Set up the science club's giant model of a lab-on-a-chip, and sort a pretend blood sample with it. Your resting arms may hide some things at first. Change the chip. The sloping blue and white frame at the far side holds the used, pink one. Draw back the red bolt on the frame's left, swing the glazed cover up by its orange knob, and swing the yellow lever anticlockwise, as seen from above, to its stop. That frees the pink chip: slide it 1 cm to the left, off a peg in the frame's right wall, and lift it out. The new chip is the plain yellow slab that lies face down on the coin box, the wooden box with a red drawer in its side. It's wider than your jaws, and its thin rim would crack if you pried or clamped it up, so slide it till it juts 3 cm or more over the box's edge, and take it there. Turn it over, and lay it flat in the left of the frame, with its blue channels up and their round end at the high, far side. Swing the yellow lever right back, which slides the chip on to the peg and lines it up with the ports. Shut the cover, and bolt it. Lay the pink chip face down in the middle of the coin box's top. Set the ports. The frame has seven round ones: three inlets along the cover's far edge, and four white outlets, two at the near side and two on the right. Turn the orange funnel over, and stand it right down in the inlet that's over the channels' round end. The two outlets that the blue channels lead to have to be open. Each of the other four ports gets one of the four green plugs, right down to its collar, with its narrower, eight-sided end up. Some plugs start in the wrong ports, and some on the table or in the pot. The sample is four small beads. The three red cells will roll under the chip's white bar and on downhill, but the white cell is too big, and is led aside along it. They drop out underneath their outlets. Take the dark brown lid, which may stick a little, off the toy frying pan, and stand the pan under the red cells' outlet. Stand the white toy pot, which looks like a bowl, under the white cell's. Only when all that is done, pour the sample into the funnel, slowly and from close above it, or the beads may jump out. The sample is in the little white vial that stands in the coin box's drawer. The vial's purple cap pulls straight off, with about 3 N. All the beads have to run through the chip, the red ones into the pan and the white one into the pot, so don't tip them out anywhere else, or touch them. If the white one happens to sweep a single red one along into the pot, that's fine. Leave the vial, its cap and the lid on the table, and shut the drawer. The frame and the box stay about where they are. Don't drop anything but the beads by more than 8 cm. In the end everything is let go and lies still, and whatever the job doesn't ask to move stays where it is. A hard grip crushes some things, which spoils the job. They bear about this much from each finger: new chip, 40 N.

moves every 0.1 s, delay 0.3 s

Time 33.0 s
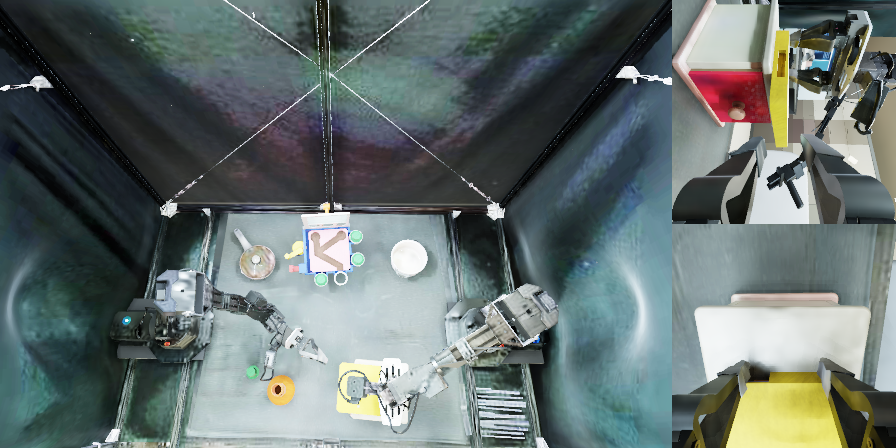C566 R531783249501600501491501400057 L489780265576501435501400499028

R498499501 L501502502
R498499501 L501501503
R497498500 L501501503
R498499500 L501501503
L501501503
L502501503
L501501503
L501501503
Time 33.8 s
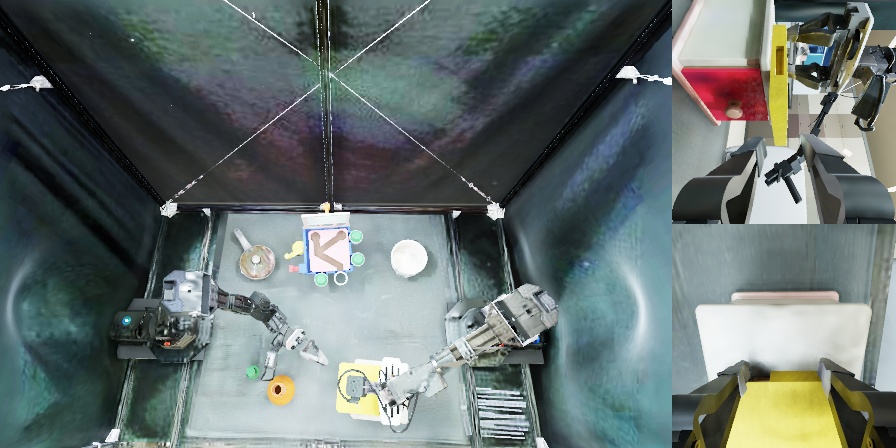C566 R531783249501600500491500400057 L489780265575500434500400500028

L501501503
L501502503
L501501503
L501501502
L501501502
L501501502
L500501502
L501501502
L501501503
L501501503
L501501503
L501501503
L501501502
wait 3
R502494499 L503501499500500500518
R503487499 L505500497500500499518
R504478502500498500500 L508502494500500500510
R505471504500495500500 L509502491
